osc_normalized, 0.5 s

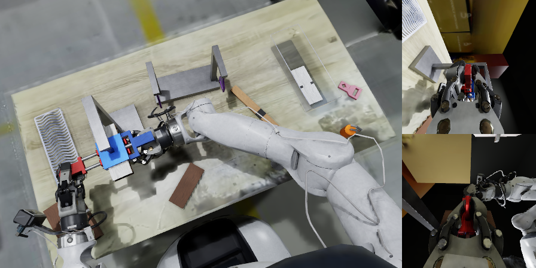R 437 122 159, 0 100 2, -100 0 -3, 13. L 445 228 209, 99 -17 0, -1 -4 100, 12. Camera 219 -15 908, 24 -11 -96, -40 -91 0

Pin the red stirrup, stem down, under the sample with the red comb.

[-0.006, 0.006, -0.004, -0.002, -0.001, 0.004, 1.00, 0.002, -0.105, -0.005, 0.001, -0.001, 0.004, 1.00]
